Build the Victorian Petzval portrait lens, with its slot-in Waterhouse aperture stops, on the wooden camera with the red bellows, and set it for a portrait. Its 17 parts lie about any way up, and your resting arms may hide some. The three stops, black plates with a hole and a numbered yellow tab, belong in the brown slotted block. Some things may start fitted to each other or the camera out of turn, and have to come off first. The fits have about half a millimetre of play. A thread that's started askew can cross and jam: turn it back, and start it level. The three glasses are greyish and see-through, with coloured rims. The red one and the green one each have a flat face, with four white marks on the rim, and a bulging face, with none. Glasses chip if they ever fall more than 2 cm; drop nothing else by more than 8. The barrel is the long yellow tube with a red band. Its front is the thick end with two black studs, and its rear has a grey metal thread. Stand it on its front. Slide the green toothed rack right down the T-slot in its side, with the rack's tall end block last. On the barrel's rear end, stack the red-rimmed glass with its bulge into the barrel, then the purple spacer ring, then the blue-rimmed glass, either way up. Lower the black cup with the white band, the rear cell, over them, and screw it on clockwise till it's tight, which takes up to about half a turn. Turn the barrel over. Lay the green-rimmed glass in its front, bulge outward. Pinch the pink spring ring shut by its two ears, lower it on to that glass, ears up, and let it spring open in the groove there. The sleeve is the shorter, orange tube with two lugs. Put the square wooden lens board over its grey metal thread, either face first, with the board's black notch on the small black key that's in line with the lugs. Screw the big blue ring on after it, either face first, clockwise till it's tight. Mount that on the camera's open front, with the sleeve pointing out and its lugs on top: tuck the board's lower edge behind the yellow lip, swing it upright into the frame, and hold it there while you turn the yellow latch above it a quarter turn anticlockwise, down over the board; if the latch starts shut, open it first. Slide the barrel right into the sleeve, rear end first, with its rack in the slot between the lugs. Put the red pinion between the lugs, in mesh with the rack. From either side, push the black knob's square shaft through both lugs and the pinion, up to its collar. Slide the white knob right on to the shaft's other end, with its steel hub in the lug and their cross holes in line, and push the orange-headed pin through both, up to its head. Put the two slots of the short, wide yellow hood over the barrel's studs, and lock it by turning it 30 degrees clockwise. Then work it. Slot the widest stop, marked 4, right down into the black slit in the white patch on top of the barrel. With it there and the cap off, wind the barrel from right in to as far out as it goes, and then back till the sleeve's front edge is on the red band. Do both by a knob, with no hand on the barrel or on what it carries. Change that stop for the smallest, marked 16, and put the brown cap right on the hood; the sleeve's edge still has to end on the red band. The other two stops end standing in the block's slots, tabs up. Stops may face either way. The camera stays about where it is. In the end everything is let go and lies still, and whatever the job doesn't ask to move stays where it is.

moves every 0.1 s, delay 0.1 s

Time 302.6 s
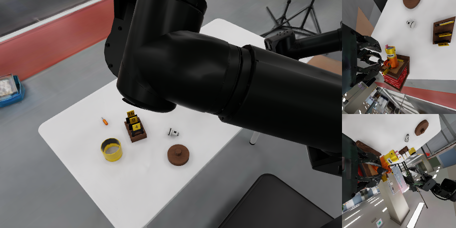C551 R525660438401507491489411544028e660613426 L509649415526575561461450577044e496548307

R495499500
R496499500
R496499500
R496499499
R496499499
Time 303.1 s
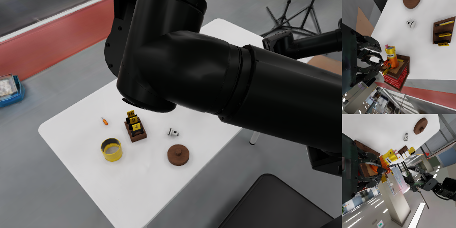C551 R523660438401508491489412546028e658614426 L509649415526575561461450577044e496548307

R496500499
R496500499
R496500500
R497500500
R500500500
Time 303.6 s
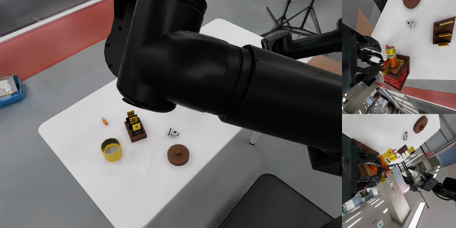C551 R522660437401508491489412546028e657614426 L509649415526575561461450577044e496548307

R500500500
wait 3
L497510492496504503500
R501500500 L494520485492508506500
L490525482490510508500
L490527481489511509500
L490529480489510509500
